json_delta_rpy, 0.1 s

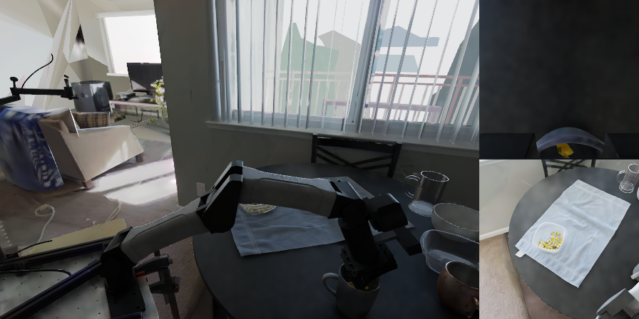R 473 -323 73, 36 -25 -90, -56 -83 0, 13. Camera 7 -527 587, 50 77 -40, 84 -54 0

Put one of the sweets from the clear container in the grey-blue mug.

{"arm": {"position": {"x": 0.1, "y": 0.4, "z": 0.2}, "grip": 0.12}}
